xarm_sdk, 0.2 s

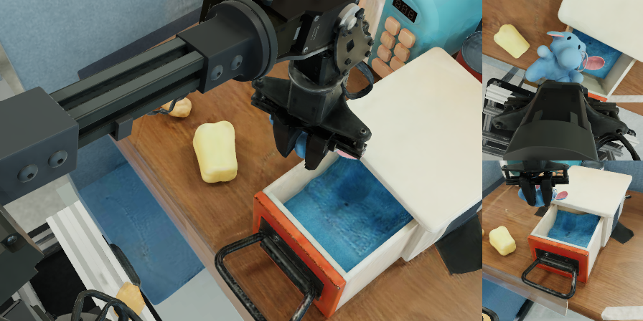R 242 42 147, -9 0 -100, 44 -90 -4, 14. Camera 49 -159 593, 28 42 -86, 83 -55 0
arm.set_servo_cartesian([242.3, 41.8, 146.8, -177.7, 4.8, 26.1])
arm.set_gripper_position(234)

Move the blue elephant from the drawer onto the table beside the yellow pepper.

arm.set_servo_cartesian([240.9, 76.4, 148.4, -178.5, 3.2, 27.3])
arm.set_gripper_position(139)
